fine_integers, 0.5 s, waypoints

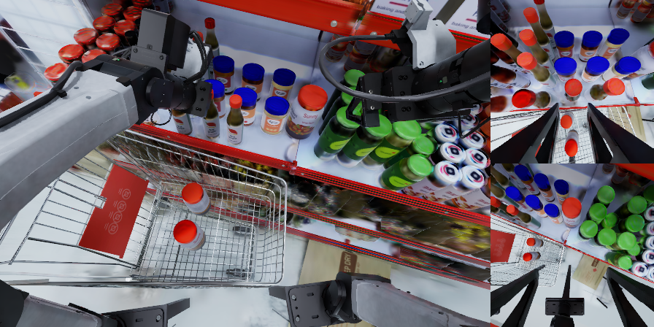R 277 -269 311, 45 2 -89, 2 -100 -1, 98. L 443 27 186, 61 -29 -74, -42 -91 1, 41. Camera 61 -9 583, 45 -11 -88, -12 -99 6
27671,-26897,31068,-30417,-296,-7191,9820,44298,2712,18646,27233,-5897,10473,4109

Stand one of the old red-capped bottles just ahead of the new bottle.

27675,-26890,31078,-30412,-302,-7199,9820,45666,2516,21193,26722,-5506,11803,4140
